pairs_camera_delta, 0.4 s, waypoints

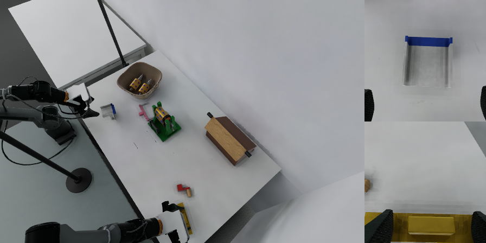R 5 368 771, 68 16 72, 32 81 -48, 70. L -416 -68 955, 50 20 84, 45 77 -45, 93. Camera 902, -1 -50 -86

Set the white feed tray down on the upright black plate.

R: position x=+0 y=+0 z=+0 rotation rx=-0.1 ry=+0.0 rz=+0.0 grip=+1 | L: position x=+4 y=+3 z=+5 rotation rx=-1.0 ry=-1.3 rz=+0.8 grip=+1
